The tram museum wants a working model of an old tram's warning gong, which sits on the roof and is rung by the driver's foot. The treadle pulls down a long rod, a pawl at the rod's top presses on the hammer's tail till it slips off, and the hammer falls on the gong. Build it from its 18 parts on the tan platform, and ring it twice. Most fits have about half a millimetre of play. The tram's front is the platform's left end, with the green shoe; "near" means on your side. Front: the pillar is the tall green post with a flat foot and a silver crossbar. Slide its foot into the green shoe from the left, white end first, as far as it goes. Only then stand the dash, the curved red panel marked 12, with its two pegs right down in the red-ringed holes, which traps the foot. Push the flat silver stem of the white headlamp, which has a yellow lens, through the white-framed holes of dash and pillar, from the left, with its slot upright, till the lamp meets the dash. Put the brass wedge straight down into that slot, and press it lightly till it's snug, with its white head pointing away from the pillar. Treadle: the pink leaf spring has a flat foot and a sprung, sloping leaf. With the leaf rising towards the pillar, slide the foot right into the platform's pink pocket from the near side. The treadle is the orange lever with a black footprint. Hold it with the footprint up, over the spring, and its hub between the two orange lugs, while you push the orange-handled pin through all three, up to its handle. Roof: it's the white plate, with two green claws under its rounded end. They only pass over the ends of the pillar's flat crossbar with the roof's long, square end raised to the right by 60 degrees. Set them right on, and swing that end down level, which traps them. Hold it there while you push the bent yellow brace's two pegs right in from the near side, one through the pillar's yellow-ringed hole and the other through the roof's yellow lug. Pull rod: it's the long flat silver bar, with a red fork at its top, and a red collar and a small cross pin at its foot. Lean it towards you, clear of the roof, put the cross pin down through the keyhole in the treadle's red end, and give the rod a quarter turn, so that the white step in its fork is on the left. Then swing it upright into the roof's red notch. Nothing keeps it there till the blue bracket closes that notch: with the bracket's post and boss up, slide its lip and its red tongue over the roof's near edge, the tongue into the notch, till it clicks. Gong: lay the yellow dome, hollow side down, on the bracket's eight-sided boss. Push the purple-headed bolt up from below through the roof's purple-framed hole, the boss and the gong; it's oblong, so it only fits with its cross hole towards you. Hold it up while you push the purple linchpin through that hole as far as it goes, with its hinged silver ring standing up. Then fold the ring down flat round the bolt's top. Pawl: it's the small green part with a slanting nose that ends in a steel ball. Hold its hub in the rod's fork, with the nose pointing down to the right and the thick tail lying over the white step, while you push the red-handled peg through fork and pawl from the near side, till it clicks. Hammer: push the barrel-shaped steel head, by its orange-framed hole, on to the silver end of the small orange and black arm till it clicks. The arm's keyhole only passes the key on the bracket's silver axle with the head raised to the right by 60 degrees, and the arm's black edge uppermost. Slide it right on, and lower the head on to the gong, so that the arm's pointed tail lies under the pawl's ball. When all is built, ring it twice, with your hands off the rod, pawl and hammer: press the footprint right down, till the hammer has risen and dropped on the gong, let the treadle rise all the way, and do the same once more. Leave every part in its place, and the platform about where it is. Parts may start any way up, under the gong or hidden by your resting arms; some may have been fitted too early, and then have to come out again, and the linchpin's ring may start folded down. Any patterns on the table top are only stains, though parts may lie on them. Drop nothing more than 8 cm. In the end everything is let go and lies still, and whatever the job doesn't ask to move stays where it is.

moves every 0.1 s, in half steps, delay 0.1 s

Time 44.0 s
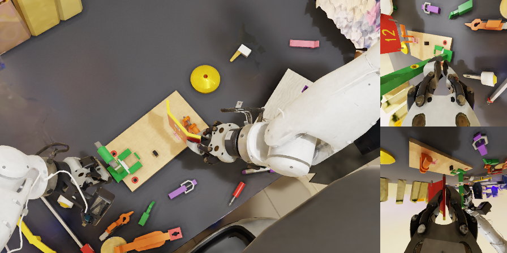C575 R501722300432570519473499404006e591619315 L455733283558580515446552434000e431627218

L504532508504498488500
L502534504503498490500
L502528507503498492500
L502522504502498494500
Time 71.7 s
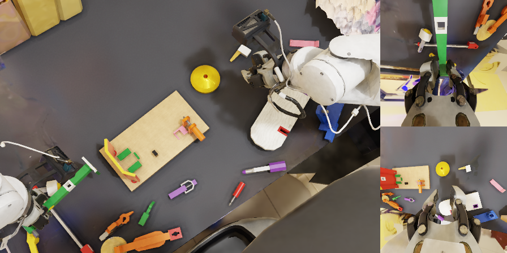C575 R530707334451580536577520560029e636637300 L425720265502600498574497433016e421622196

R480498480497512518500 L527470540501486498490
R477496480494512521500 L546478542500484497490
R476498479494512521500 L555480546500484497490
R474496481496512522500 L558480539501484496490e510506530
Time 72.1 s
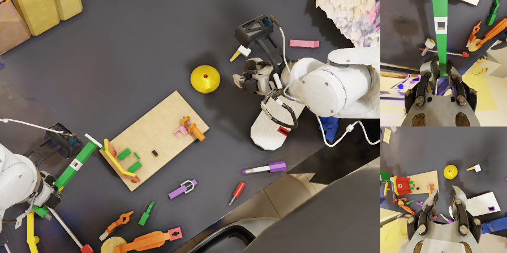C575 R525706332444573539579533552029e637639300 L433715273504600498582496442016e423621202

R474496478494510521500 L562482531499482494490e509508524
R474496478494510521500 L570484527499480492490
R485498486496506512500 L542492517499488494490
R485500484496506512500 L542492514499488494490
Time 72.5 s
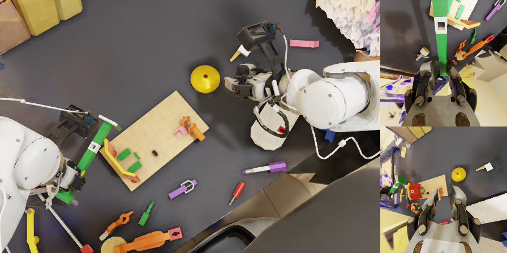C575 R521705328437566541577545545029e637641300 L444712279508600499588492453016e425621207

R478494483496510519500 L557488518498482493490
R472496477494512521500 L572484524499480492490
R483500482496506512500 L544492515500490497490
R483500482496504512500 L542492514498490496490
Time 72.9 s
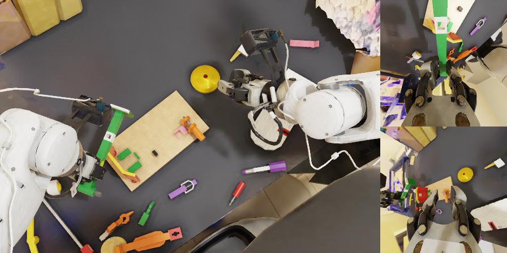C575 R516704326433559544574555539029e635642301 L455709282513599499593488464016e427621211

R478496483496510519500 L556488519498482493490
R474496478494512521500 L569484524499478492490
R483500482496506512500 L542490514501488496490
R483500482496506512500 L544490515501488496490e514490518
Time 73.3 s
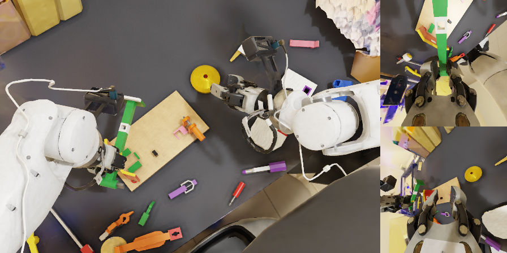C575 R513702324429552548569565532029e633645302 L465706286517598500596483476016e430620215

R478496483496510519500 L557488520499480494490e516492525
R472496477494510521500 L568484526499480494490
R483500482496506512500 L544490515499490494490
R483500482496506512500 L544492515499488494490
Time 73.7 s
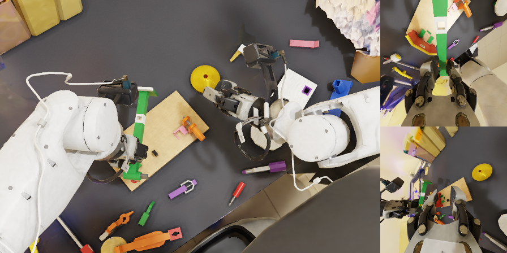C575 R509701321427544552562574526029e629648304 L476704289521598501597479488016e432620219

R478496483496510519500 L554488521499480494490
R474498478494510521500 L569484524500480493490
R484502485496506512500 L544490515499490494490
R479498482495510516500e464518515 L516500505
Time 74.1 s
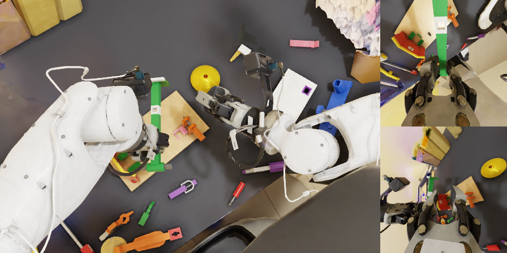C575 R505700319425536555554582520029e623652306 L486701293525597503597475500016e435620222

R468492479494516528500e445532516
R463498470493514530500
R469502474493512522500
R474500478494510518500
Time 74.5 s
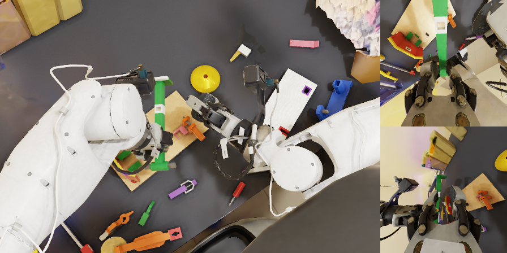C575 R499698315426524563539591511029e615658309 L486701293525597503597475501016e435621223

R485500486497506510500
R488500489498504509500
R487496490497506510500
R486498489497506510500
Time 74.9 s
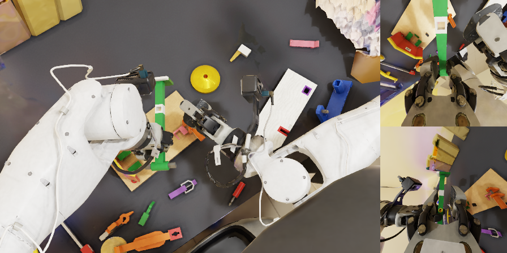C575 R496697313427519566532594508029e610663309 L487701293525597503597475501016e435621223

R486498489497504510500
R487500490497504510500e487532488
R487498490497506510500e489536484
R493502492498506506500
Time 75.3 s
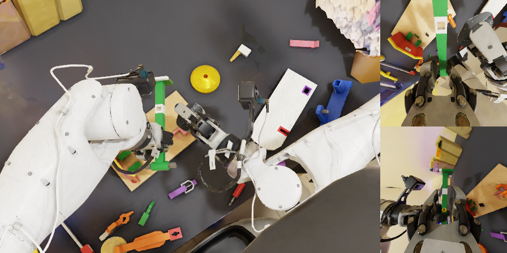C575 R494696312429514569525597505029e607667307 L487701293525597503597475501016e435621223

R496502495
hold
hold
hold
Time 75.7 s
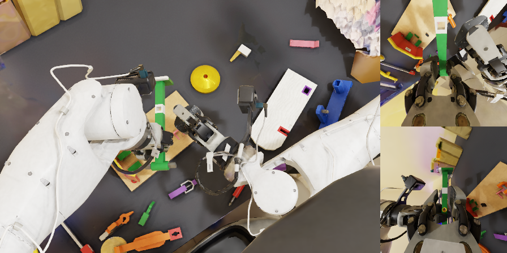C575 R493697312429514569524597505029e605669307 L487701293525597503597475501016e435621223

R485504514
R475506524497500500500
R476504525
R480500520
R482502517
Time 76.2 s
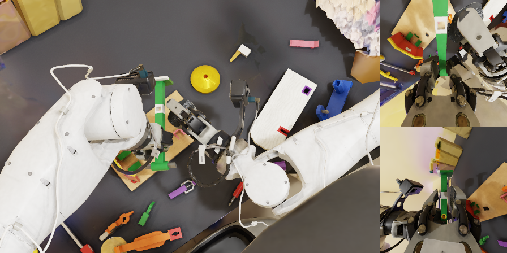C575 R489698316429515569524597504029e603670307 L487701293525597503597475501016e435621223

R484502515498500499500e496512495
R486502512e499514492
R492504507
R492504507
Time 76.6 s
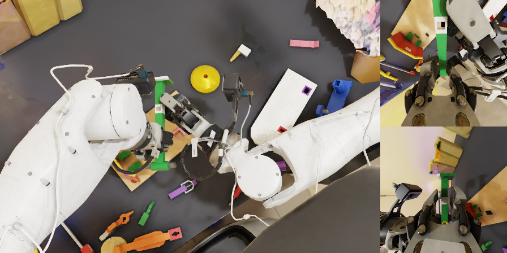C575 R487698318429515569524597503029e603671306 L487701293525597503597475501016e435621223

R491504508
R490502510
R490500507
R494498505500500500471
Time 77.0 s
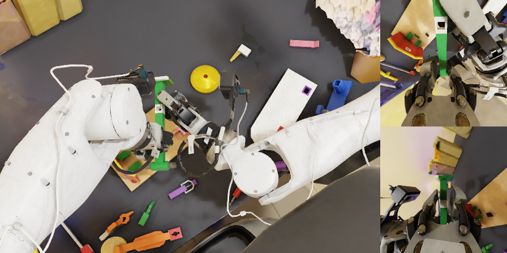C575 R485699320430516569525597503029e602671306 L487701293525597503597475501016e435621223

R496498502500500500471
R499498502500500500483
R500498500500500500484
R500498500500500500484
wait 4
L500498500500500500514
L500498500500500500513
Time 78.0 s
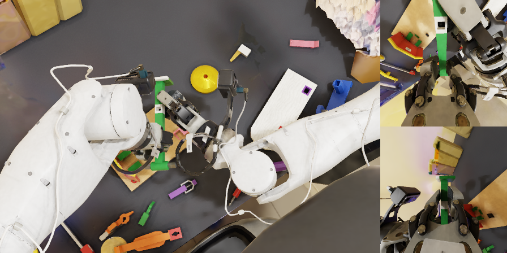C575 R485699320430516569525597503017e601671306 L486701293525597503597475501017e435621223

L500500500500500500511
hold
hold
hold
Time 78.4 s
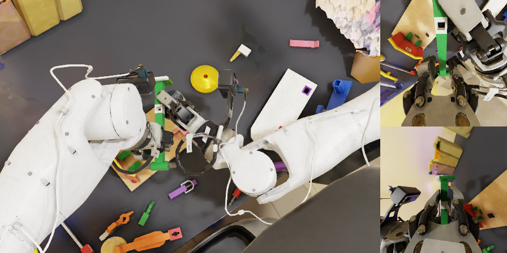C575 R485699320429516569524597503017e601671306 L486701293525597503597475501028e435620222

hold
L493474500
L487446498
L482430501
L480432500
L487460500
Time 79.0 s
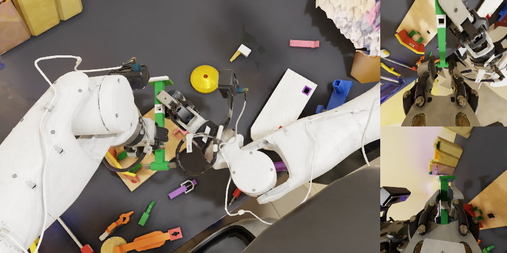C575 R485699320429516569524597503017e601671306 L484690292525597502597475500028e434616221

L495484504
hold
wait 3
R518504506502492487490 L496510495498514506495
R536508512506484472490 L493522492497530510495
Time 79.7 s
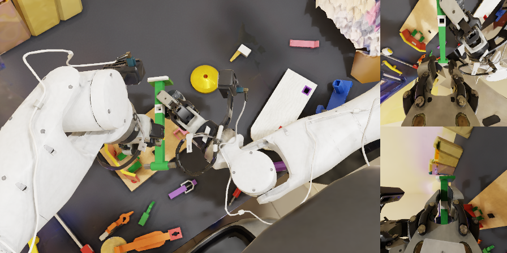C575 R485699320429517568526596503017e603670307 L483688292525597502597475499027e435614220

R547504520508482469490 L492528491496536515500
R546502519508482469490 L492528491496534515500
R547504520507482468490 L494526491496534515500
R546502519507480468490 L492528491496536515500e527478520
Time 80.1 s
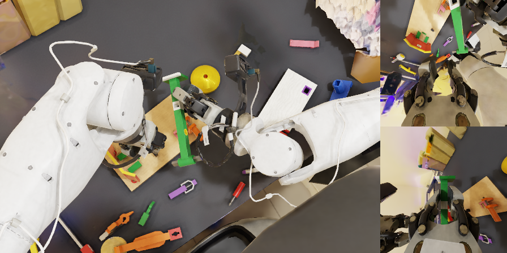C575 R495702323426533558549586514017e616659308 L482694290514599495595485472024e439613225

R547500520508482469490 L492528491496536515500e530476520
R547500520508482469490 L486526492498534516500
R546502519507482468490 L489526492496536515500
R546500522508482469490 L493526490495536514500
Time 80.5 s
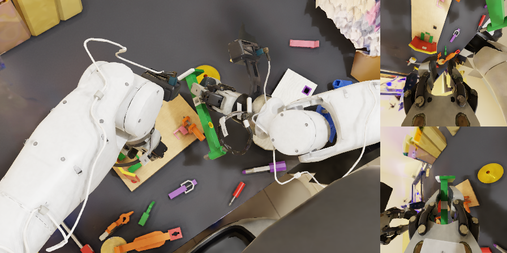C575 R505704326428548550566571526017e626650306 L480699289502600491585493448024e444610229

R544500521508480469490 L494528491496536515500e531484518
R546502522508482469490 L491528488496536515500e532480517
R546500522508482469490 L488526489496536515500
R544502521507482468490 L490526490496536515500
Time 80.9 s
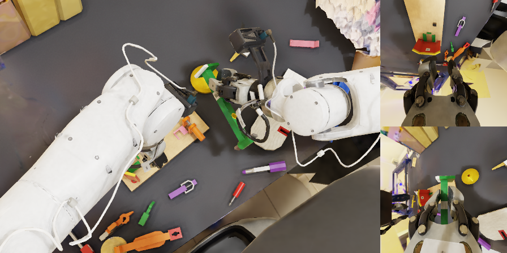C575 R514706329434562542575552541017e632644303 L479704287489599489569500427024e449608232

R546502522508482469490 L493528490496536515500
R545502524508482469490 L496528489495536514500e529488514
R548504523508484466490 L494528488495536514500e529488514
R546502522508482469490 L490526490498536516500
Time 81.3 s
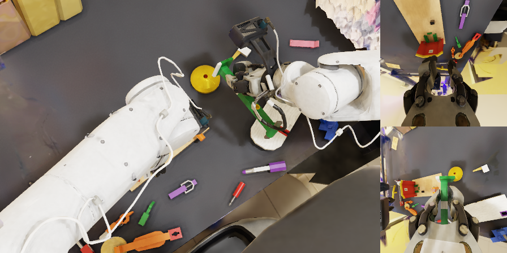C575 R524708333445575537579530554017e635640301 L478709286477597492547503412024e454608235

R546502522508482469490 L491528488496536515500
R548504523507482468490 L494528488495536514500
R544504521507482468490 L494528488495536514500
R541504518507484470490 L495526486496534512500
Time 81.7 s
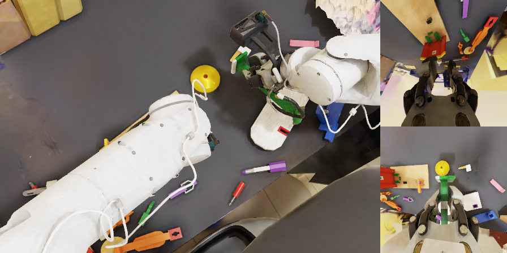C575 R534709336460585535575509566017e635637301 L476714284465594498522506403024e457608237

R524500511504490481490 L498518489497522508500
R506498505502496494490 L498520489496524509500
L494524491496532512500
L496528485494532511500
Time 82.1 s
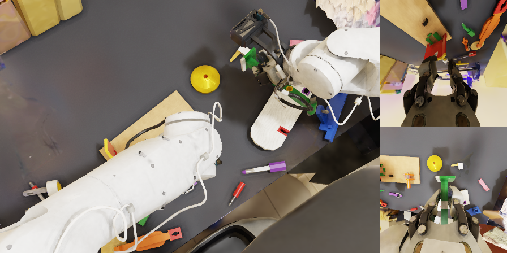C575 R537709338465587535572502569017e635636302 L475718283458591504502505400024e459608238

L495524486496528509500
L497520490496522509500
L499512492496512505500
L498512493498512503500
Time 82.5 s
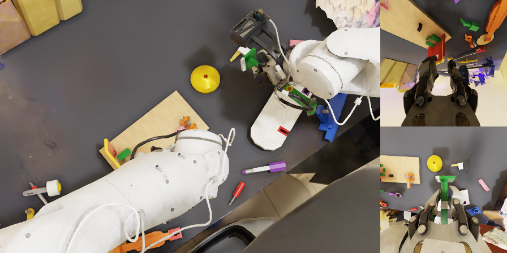C575 R537709338465587535572502569017e635636302 L474721282454588509486503401024e461610240

L495514494498516506500
L496516489497518508500
L500516490497518508500
L499512492498510503500e492514501
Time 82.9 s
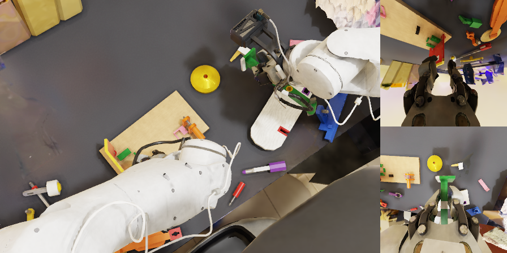C575 R537709338465587535572502569017e635636302 L474723281452586513476501403024e461610240

L499506494e488512499
hold
hold
hold
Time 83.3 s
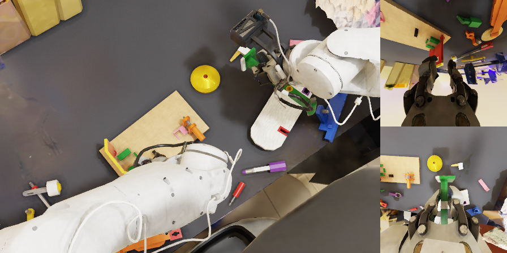C575 R537709338465587535572502569017e635636302 L473724281451586514473500404024e461612240

hold
L497506500500502500494
L494512501500502500494
L493514500
L490514500
L489514502
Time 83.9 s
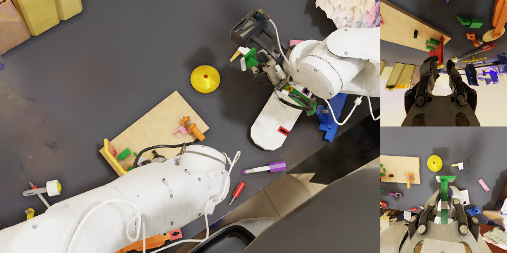C575 R537709338465587535572502569017e635636302 L473726281451586514472500404018e460613240

L489514502
L490514503
L490514503
L490514503497500500500
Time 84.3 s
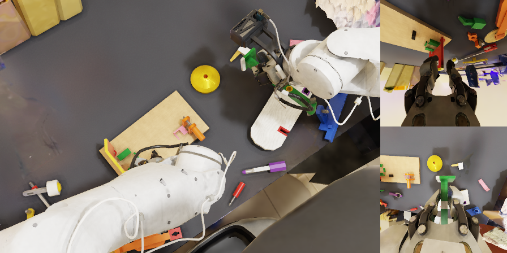C575 R537709338465587535572502569017e635636302 L471729282451586514472500404018e460615241

L494510501
L494510501e491514498
L494512501e488516499
L492514501
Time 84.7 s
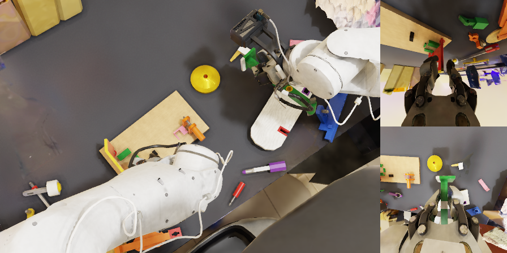C575 R537709338465587535572502569017e635636302 L470731282451586513472499404018e459617241

L493512502
L492514501
L489514502
L492510501
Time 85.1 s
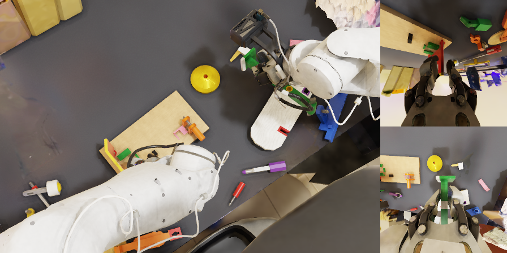C575 R537709338465587535572502569017e635636302 L468733282451586514472499404018e458619241

L496504499
hold
hold
hold
L498500499500500500482
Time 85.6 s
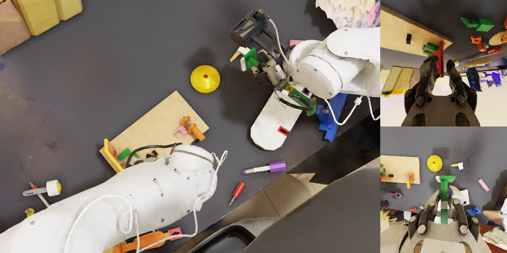C575 R537709338465587535572502569017e635636302 L468733282451586513472499404018e458620241

L498500499500500500482
L500500500500500500492
L500500500500500500494
L500500500500500500494
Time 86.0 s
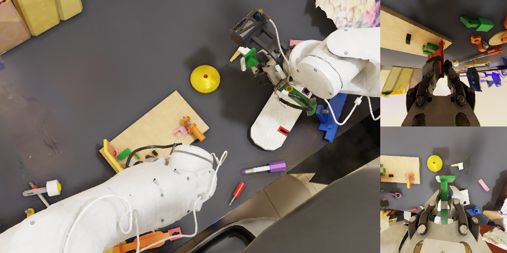C575 R537709338465587535572502569017e635636302 L468733282451586513472499404006e458620241

L500500500500500500494
L500492500
L500484500
L500478500
L500476500
L500462503
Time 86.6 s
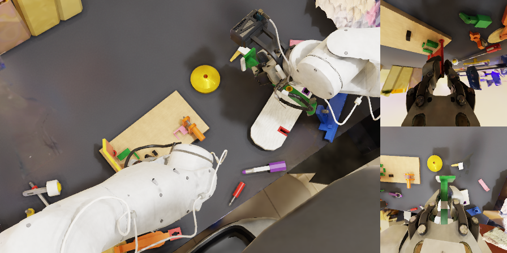C575 R537709338465587535572502569017e635636302 L468730282451586513472499404006e457617240

L500448503
L501442506
L502444504
L502466504
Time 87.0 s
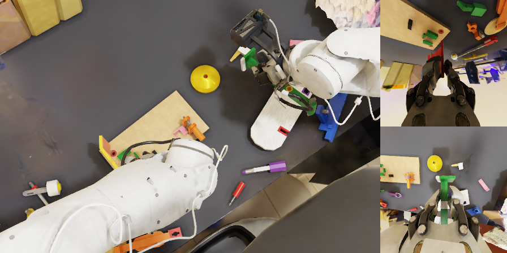C575 R537709338465587535572502569017e635636302 L468720282451586513472499404006e456611238

L502486504e492498494
hold
hold
hold
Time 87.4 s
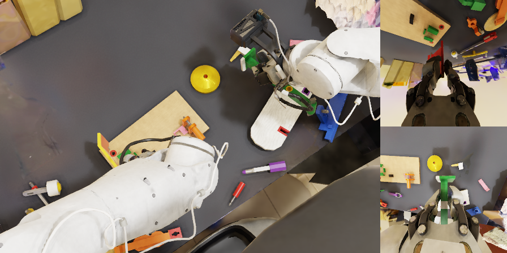C575 R537709338465587535572502569017e634636302 L468719282451586513472499404006e455609236

hold
R497502498504492495490 L473494492
R494502495508482489490 L443490482
R493502492511480488490 L428488476
R492500491511480488490 L431488476
